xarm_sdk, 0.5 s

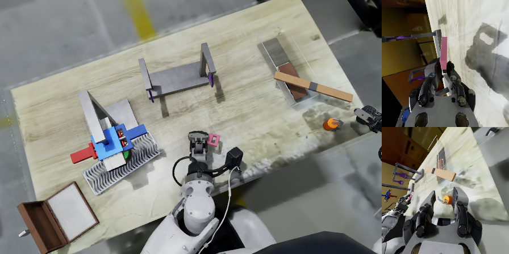R 261 -587 97, 89 24 -38, -10 -72 -69, 40. L 397 -118 64, 83 -38 -41, -37 17 -91, 8. Camera 219 -15 908, 24 -11 -96, -40 -91 0
right.set_servo_cartesian([261.4, -587.1, 96.9, -118.8, -37.9, -56.1])
right.set_gripper_position(285)
left.set_servo_cartesian([396.6, -117.9, 64.0, -114.2, -0.2, -114.7])
left.set_gripper_position(55)

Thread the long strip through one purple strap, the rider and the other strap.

right.set_servo_cartesian([270.5, -585.9, 81.0, -98.6, -19.4, -78.4])
right.set_gripper_position(276)
left.set_servo_cartesian([396.5, -117.9, 63.9, -114.2, -0.2, -114.6])
left.set_gripper_position(0)
